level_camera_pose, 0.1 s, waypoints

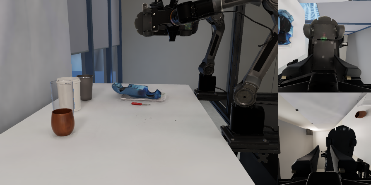R 58 -118 1078, -39 -3 -92, -2 100 -3, 33. L 118 -62 1002, -15 6 99, 0 -100 7, 61. Camera 321, 0 23 97, 100 0 0
R515471520461497408498600497033 L529485501485506599500400507061

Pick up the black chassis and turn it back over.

R515471519461497408498600498034 L530483501486504599501400504020
